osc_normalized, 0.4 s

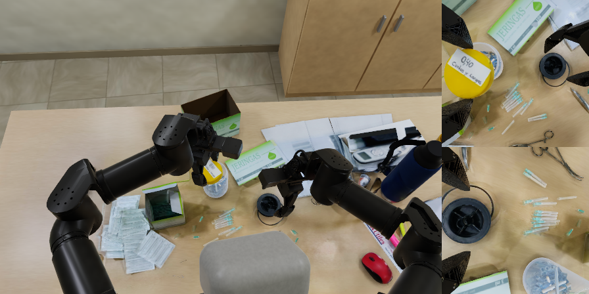R 440 -102 37, -13 36 -92, 94 35 1, 92. L 487 88 163, -7 -18 -98, -94 34 0, 78. Camera 2 36 1196, 49 2 -87, 2 -100 -1

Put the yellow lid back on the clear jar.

[0.004, -0.009, 0.004, -0.002, -0.004, -0.003, -1.00, 0.070, -0.028, -0.019, -0.035, 0.006, 0.001, -0.46]
